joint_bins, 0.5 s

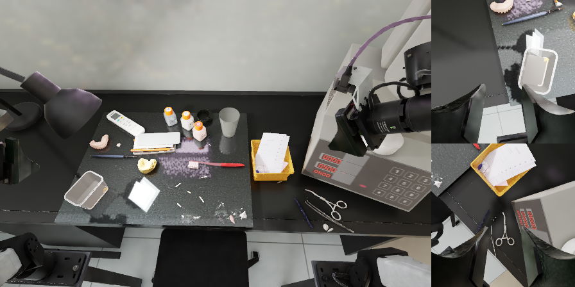R joints 7 67 77 -65 -25 -36, 253 -316 265, 46 48 -75, 76 -65 5, 42. L joints 21 42 49 -54 21 28, 204 430 204, 73 -11 -68, -23 -97 -8, 46. Camera -51 -62 663, 58 4 -81, 4 -100 -2

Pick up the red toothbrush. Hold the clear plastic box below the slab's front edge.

166 164 145 134 139 130 121 107 110 114 126 116 120 134
